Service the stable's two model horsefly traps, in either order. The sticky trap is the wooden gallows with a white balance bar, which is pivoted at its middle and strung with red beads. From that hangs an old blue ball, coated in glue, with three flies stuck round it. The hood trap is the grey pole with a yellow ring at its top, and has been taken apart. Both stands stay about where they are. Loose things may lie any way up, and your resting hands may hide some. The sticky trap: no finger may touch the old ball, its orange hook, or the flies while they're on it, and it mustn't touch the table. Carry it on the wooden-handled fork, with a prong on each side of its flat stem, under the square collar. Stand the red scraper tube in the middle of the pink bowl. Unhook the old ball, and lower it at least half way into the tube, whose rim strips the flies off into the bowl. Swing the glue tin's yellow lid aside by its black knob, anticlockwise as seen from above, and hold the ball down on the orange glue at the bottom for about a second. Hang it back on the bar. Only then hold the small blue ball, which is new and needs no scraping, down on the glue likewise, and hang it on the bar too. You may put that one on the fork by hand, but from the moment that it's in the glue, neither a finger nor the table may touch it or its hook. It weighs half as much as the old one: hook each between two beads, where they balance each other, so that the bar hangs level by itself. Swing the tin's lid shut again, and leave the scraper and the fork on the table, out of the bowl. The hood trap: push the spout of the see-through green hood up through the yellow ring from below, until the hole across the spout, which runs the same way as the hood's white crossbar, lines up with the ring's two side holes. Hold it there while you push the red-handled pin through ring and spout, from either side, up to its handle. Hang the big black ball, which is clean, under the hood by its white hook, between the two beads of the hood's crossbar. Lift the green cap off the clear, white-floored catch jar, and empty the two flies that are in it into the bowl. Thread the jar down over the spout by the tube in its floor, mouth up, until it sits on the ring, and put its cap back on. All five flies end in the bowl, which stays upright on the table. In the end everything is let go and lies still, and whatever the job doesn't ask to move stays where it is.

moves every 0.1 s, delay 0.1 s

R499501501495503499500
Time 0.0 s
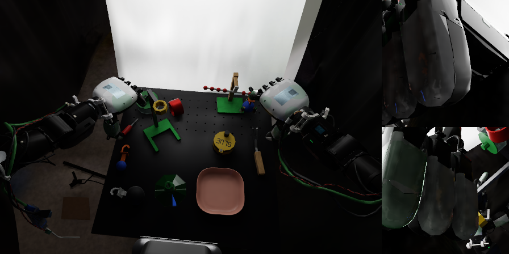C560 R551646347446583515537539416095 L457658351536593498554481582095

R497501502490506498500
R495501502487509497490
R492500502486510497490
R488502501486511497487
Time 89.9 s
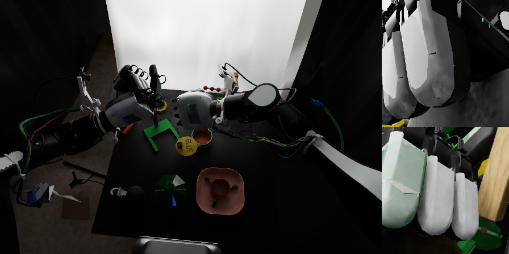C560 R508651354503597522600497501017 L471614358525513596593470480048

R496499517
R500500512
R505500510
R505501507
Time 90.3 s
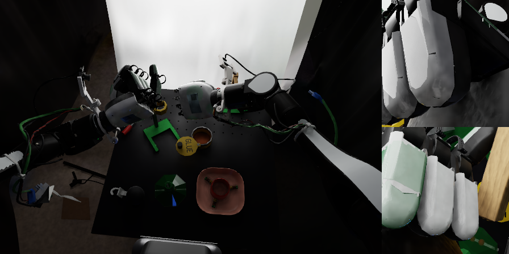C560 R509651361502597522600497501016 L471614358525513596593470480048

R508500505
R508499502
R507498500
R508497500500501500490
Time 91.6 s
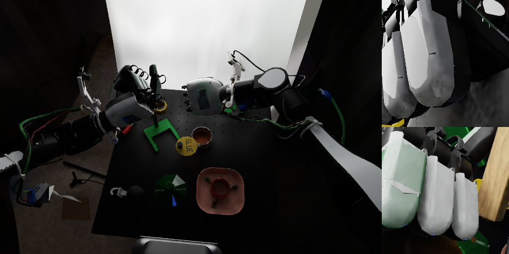C560 R515649362503597522600497500016 L471614358525513596593470480048

R501499500
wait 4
R499500497
R499500495
R500500493
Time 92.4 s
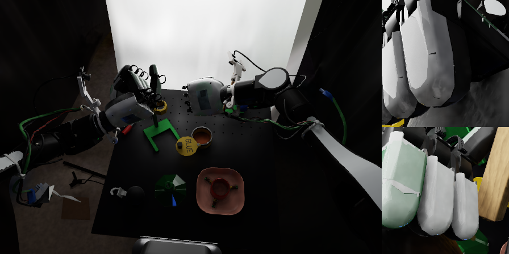C560 R514649361503598522600497501016 L471614358525513596593470480048

R501500493
R502500492
R502501492
R502501492
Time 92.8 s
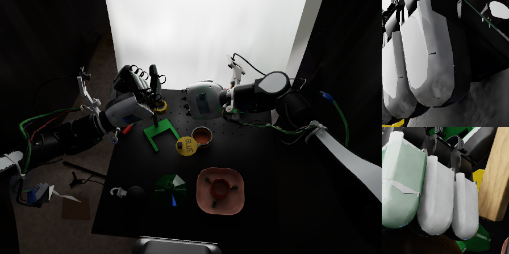C560 R514649358502598522600497501016 L471614358525513596593470480048

R502501493
R502504496
R502508498
R501509500
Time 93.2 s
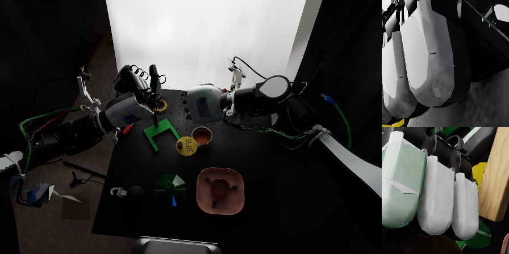C560 R514650356502597522600497501016 L471614358525513596593470480048

R500510500
R500510500
R499510500
R500510500
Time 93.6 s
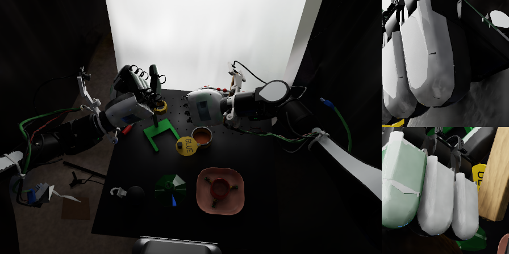C560 R515653356502597522600497501016 L471614358525513596593470480048

R500510500
R499510500
R499511500
R499511500
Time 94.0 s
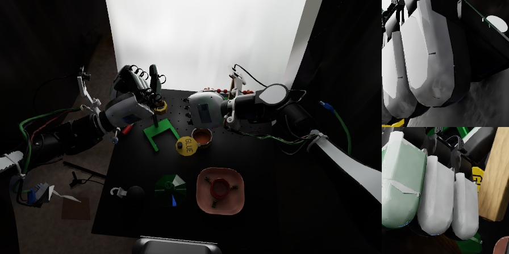C560 R515656356503597522600497500016 L471614358525513596593470480048

R499511499
R500507496
R500503494
R500501493
